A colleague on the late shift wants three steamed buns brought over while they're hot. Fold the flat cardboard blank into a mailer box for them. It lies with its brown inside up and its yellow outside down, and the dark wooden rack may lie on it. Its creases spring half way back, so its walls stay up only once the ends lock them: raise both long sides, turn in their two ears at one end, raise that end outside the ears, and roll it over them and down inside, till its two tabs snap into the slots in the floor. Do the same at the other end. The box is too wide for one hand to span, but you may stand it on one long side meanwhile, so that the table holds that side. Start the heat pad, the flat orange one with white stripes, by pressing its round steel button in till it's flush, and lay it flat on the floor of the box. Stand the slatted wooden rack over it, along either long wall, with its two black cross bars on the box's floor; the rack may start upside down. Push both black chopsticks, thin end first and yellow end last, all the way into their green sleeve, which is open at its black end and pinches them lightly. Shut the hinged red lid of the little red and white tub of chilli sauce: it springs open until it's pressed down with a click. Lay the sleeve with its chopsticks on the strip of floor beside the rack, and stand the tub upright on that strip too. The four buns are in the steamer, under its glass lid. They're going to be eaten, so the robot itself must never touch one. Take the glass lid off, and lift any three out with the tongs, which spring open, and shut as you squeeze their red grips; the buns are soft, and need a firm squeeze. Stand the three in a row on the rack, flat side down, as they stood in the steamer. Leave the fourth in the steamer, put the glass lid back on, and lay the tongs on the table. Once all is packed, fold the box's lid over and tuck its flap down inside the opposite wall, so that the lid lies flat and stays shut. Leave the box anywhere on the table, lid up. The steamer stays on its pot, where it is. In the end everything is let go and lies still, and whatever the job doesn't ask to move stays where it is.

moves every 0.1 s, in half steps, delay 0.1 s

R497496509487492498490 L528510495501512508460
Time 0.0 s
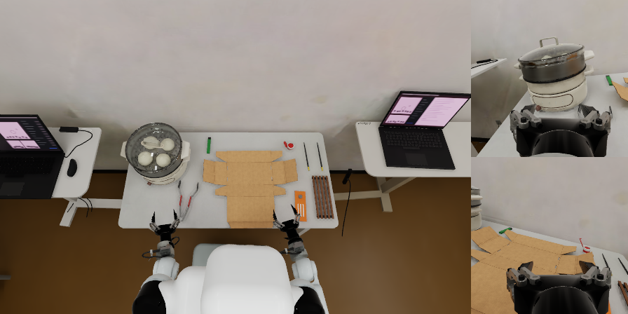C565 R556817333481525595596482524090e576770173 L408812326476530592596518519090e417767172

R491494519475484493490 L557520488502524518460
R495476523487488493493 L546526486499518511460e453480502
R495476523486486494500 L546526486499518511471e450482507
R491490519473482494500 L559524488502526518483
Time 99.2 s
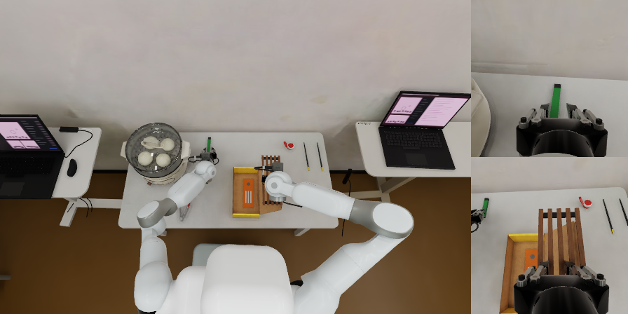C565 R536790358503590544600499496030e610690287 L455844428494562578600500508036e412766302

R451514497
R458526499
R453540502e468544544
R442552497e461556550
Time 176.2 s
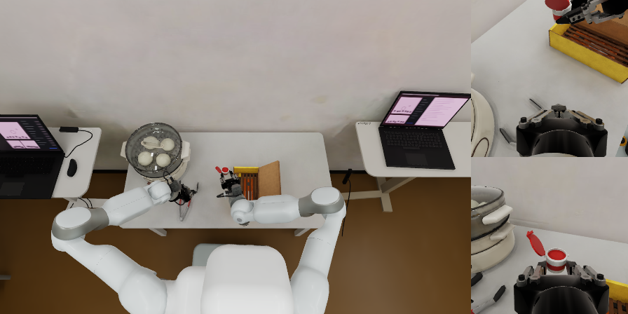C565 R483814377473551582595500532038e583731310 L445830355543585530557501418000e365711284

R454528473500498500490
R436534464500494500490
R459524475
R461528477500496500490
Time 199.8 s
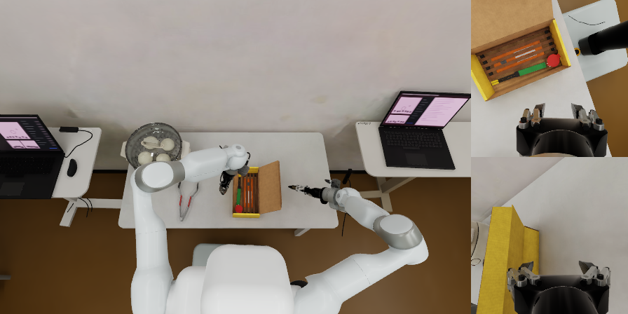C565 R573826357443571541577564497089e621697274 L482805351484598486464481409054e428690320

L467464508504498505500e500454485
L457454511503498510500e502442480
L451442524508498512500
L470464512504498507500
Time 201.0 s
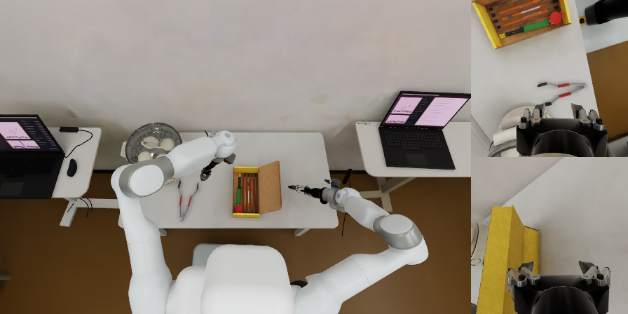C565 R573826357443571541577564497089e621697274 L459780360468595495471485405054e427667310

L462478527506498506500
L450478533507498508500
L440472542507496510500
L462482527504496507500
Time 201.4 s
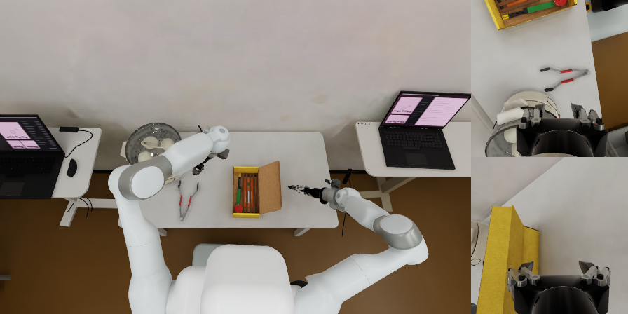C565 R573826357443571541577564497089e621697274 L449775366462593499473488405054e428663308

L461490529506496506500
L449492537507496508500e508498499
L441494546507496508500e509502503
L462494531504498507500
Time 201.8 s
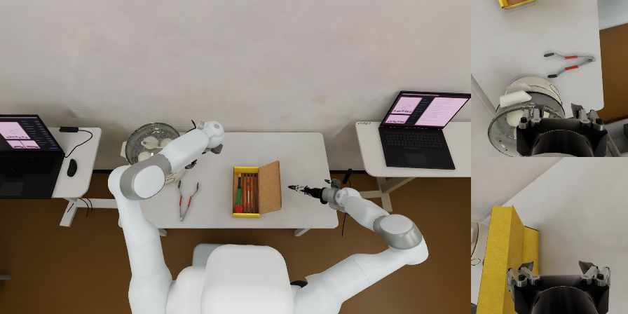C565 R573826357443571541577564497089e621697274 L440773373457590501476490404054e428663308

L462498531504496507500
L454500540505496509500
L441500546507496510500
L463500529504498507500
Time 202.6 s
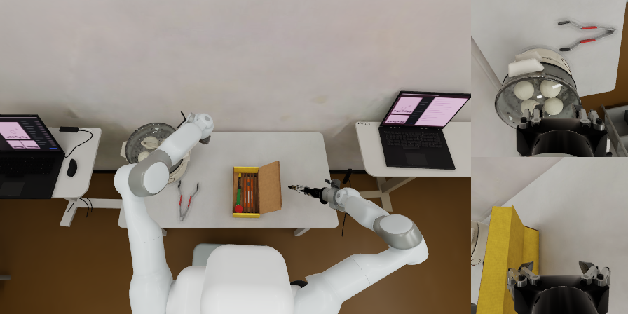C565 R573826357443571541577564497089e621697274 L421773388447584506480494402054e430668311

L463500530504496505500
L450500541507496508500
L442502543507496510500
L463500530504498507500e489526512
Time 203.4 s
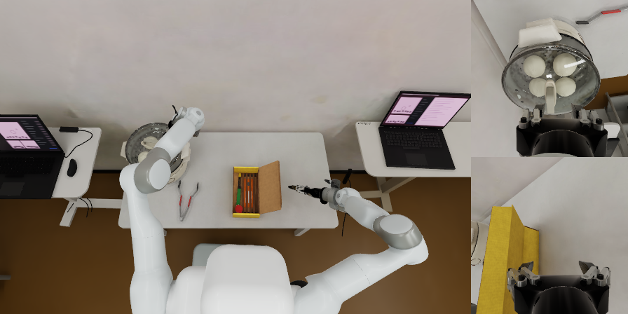C565 R573826357443571541577564497089e621697274 L406773401439578510483499402054e429677316

L480500515
L485498511503498503500
L484498509
L487500511
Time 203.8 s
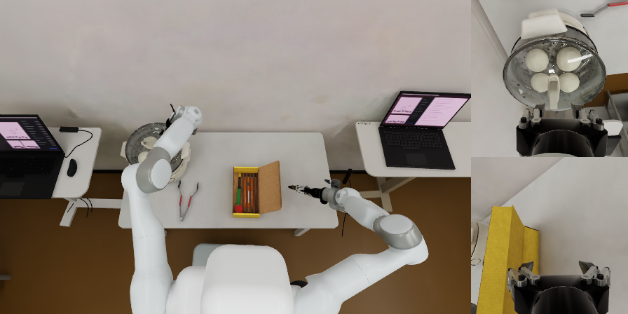C565 R573826357443571541577564497089e621697274 L402773403437577510484500401054e429680317

L487500511501498502500
L485500511
L492500507e490510503
L496498501e489504499
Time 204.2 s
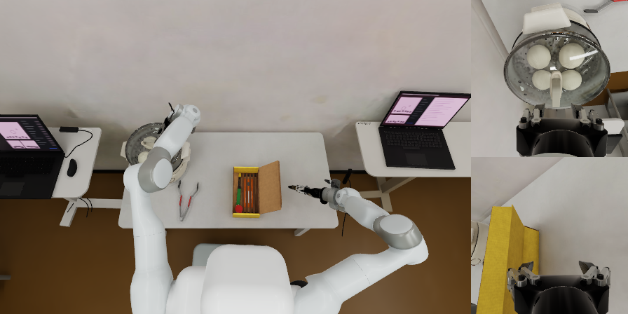C565 R573826357443571541577564497089e621697274 L400773406436576510484500401054e429682318

hold
hold
hold
L482522502502500499500
L466544505
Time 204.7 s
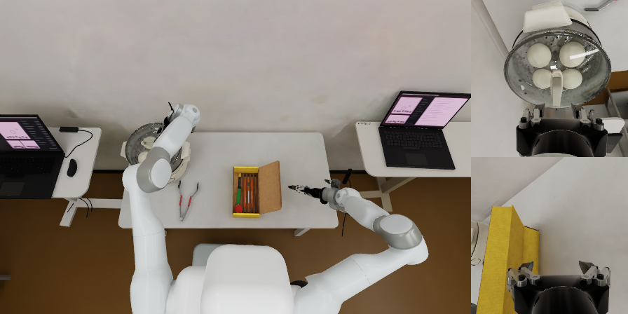C565 R573826357443571541577564497089e621697274 L399773406436576511484501401054e428683318

L472536498
L475528502
L473526508
L470532503
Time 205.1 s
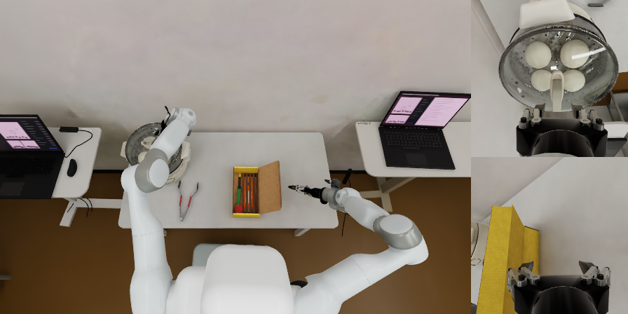C565 R573826357443571541577564497089e621697274 L394781407436576511484501401054e425686319

L482518504
L487512504
L485514505
L482516504500502500500
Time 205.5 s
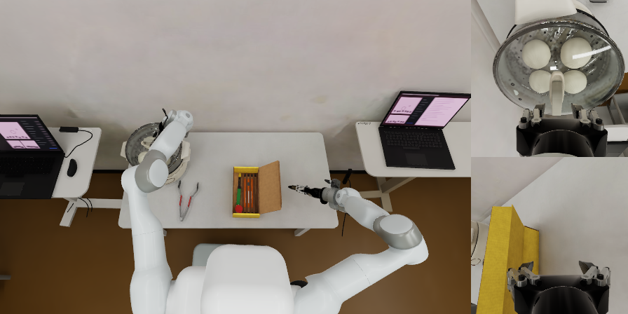C565 R573826357443571541577564497089e621697274 L391785407436576511484501401054e424690320

L484514503
L486510502
L488510502e485514500
L487510504e484516501
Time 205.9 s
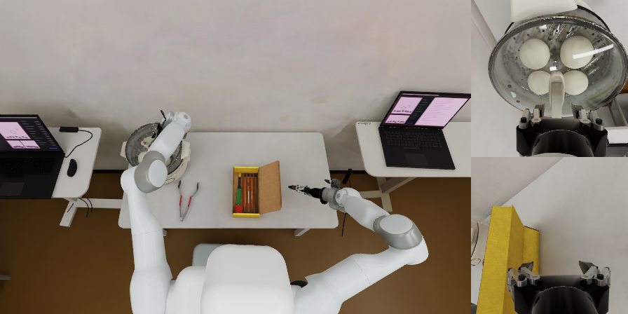C565 R573826357443571541577564497089e621697274 L388787407436576512483501401054e422691320

L492514501
L496506501500500500460
L499500503500500500460
L501500502502500499460
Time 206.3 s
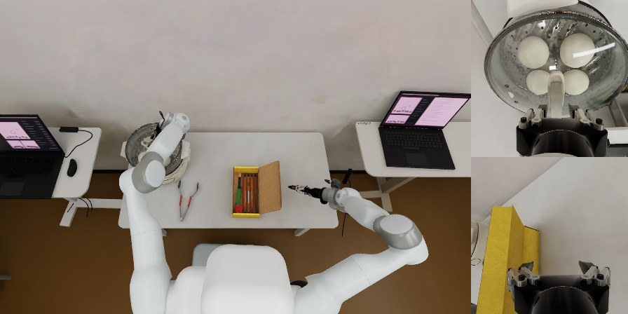C565 R573826357443571541577564497089e621697274 L386789408436576511483501401033e421694320

L500500500500500500476
L500500500500500500481
L500500500500500500481
L500500500500500500481
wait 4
L500486500
L500470500
L500458500
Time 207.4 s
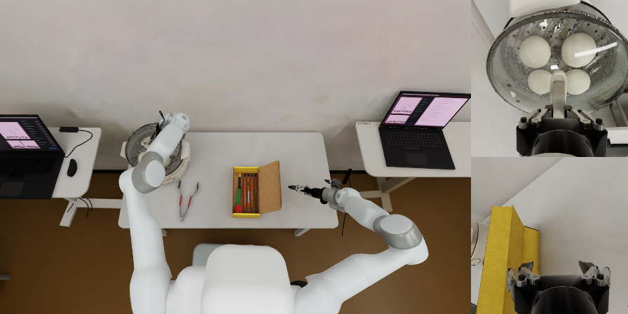C565 R573826357443571541577564497089e621697274 L387788408436576511483501401020e420693320

L497452503
L524466516503512501490
L551480524503522501490
L570490524503526501490
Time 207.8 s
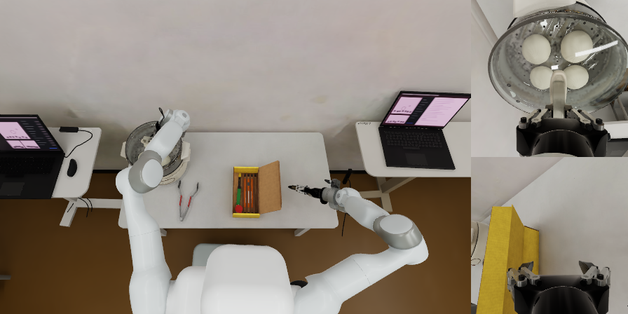C565 R573826357443571541577564497089e621697274 L390783408437576514479500402020e421688319

L573490525503528501490
L569488526503528501490
L567488527503526501490
L569486526503526501490e504494499
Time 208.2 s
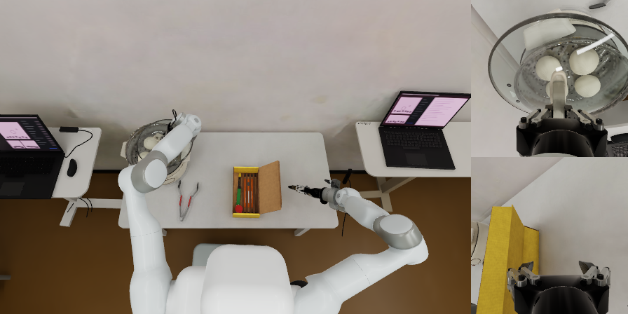C565 R573826357443571541577564497089e621697274 L405783412441576526460500408020e424685318

L570486528503526501490e497496499
L570490524501524497490
L570492524502526499490
L571488526503528501490
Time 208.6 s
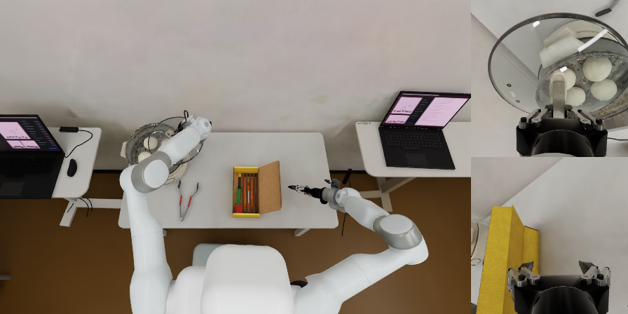C565 R573826357443571541577564497089e621697274 L419783416447576536444500417020e425684318

L570486528503526501490
L569486526502526499490e499504503
L572486528504528499490e494508502
L570492524501524497490
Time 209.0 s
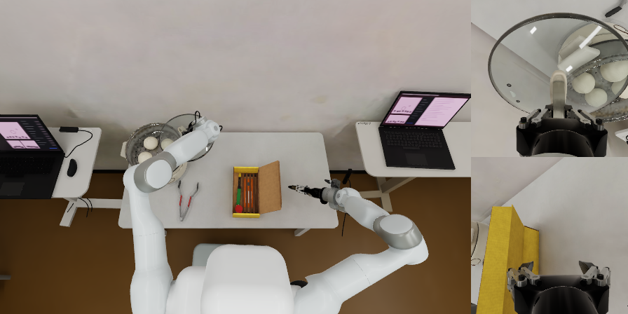C565 R573826357443571541577564497089e621697274 L434782421454576546429500430020e428684319

L570494524502526499490
L572488528504526501490
L567486525503524501490e501512504
L571486526502526499490e497518505
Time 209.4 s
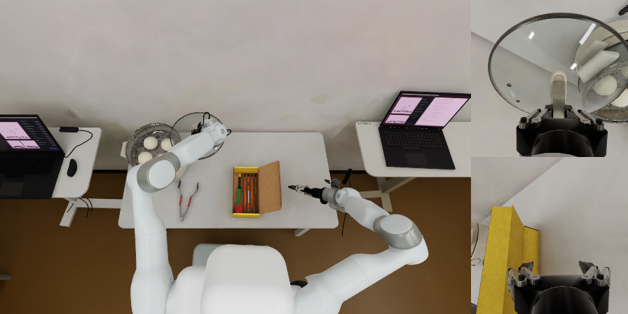C565 R573826357443571541577564497089e621697274 L448782424464576554417499444020e430685319

L571490526503524497490
L566486530504524499490
L570486528502526499490
L570484530504526499490e506518506
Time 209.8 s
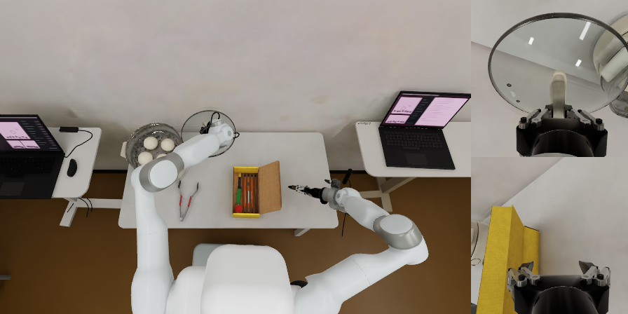C565 R573826357443571541577564497089e621697274 L463783427475577559408500461020e431687320

L566484530504524499490e502524508
L551516522503524497490
L533542519504528499490
L516548510500524500490
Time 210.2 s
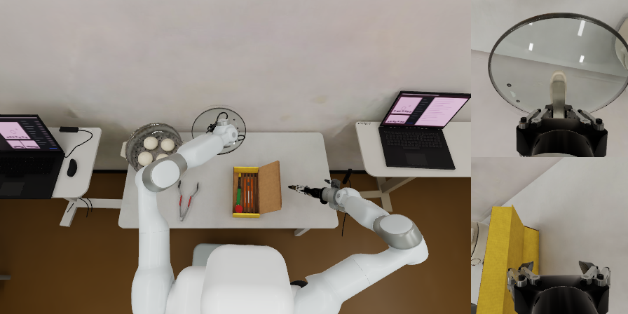C565 R573826357443571541577564497089e621697274 L476785431488576564402501480020e432692321

L500552506500520500490e472538505
L499554509504522499490e466544505
L501564502501524497490
L504564501500520500490
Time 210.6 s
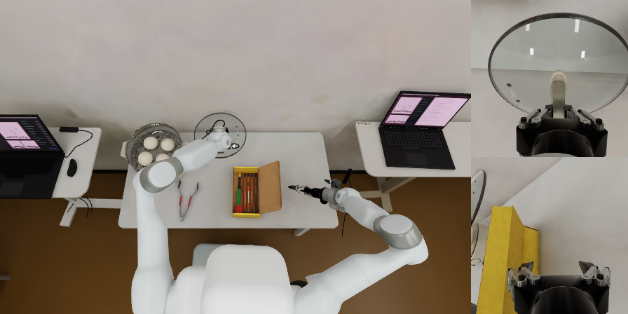C565 R573826357443571541577564497089e621697274 L477798432499576565400501498020e428700323

L497562505503514501490
L495560510503512501490e493550504
L497558511e497556503
L497558511
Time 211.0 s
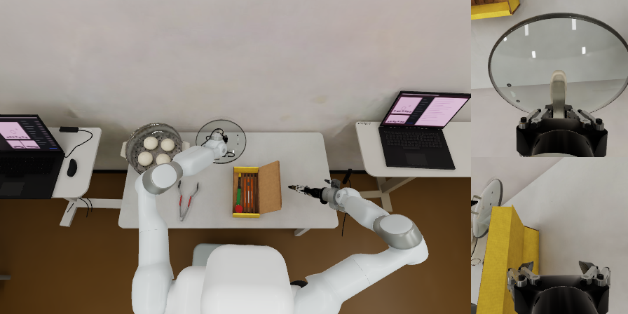C565 R573826357443571541577564497089e621697274 L478814431506577564400499509020e427709323

L500554513
L502556512
L498558513
L495552512
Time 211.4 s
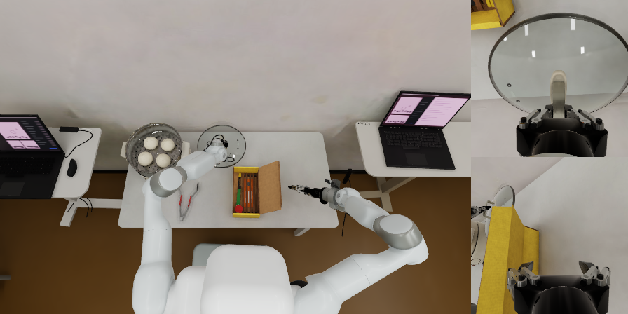C565 R573826357443571541577564497089e621697274 L478828431506577563400500509020e429720324

L498526513e503542495
L498518513e498538494
L498518513503496497490
L497522511
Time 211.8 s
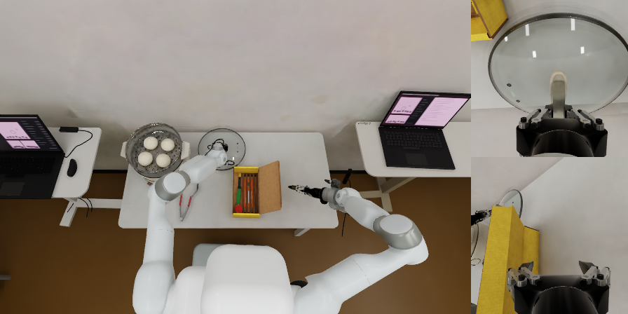C565 R573826357443571541577564497089e621697274 L477837431506577564400500509020e431729323

L504512513
L502506514
L498502513
L498502513
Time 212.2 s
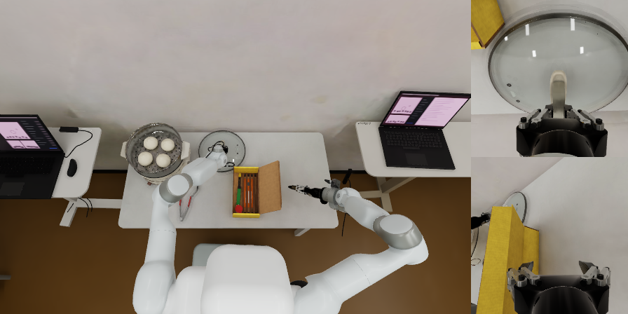C565 R573826357443571541577564497089e621697274 L477842431506577563400500508020e433733322

L500502513e496522495
L499502511e496524493
L498506507
L495502506502500499531
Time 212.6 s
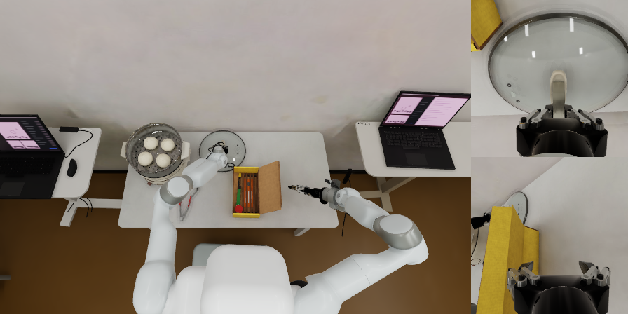C565 R573826357443571541577564497089e621697274 L478844432506576564400501509020e434737321

L499502503500500500531
L500502500500500500526
L500500500500500500508
hold
